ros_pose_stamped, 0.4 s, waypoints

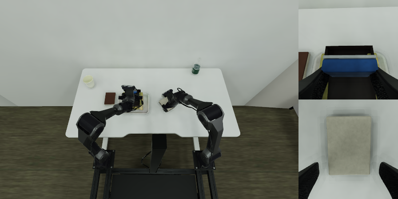R 357 -116 38, 19 12 -97, 54 -84 0, 99. L 394 153 132, 73 0 -68, 1 -100 1, 64. Camera -161 32 1033, 50 0 -87, 1 -100 1
right_pose: {position: {x: 0.3574, y: -0.1161, z: 0.0378}, orientation: {x: -0.953, y: -0.279, z: -0.111, w: 0.033}}
right_gripper: {position: 0.0988}
left_pose: {position: {x: 0.3937, y: 0.1528, z: 0.1318}, orientation: {x: 0.917, y: 0.007, z: 0.399, w: 0.001}}
left_gripper: {position: 0.0642}

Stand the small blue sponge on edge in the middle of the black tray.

right_pose: {position: {x: 0.3594, y: -0.1160, z: 0.0278}, orientation: {x: -0.953, y: -0.278, z: -0.110, w: 0.035}}
right_gripper: {position: 0.0996}
left_pose: {position: {x: 0.3937, y: 0.1529, z: 0.1219}, orientation: {x: 0.917, y: 0.008, z: 0.399, w: 0.001}}
left_gripper: {position: 0.0232}
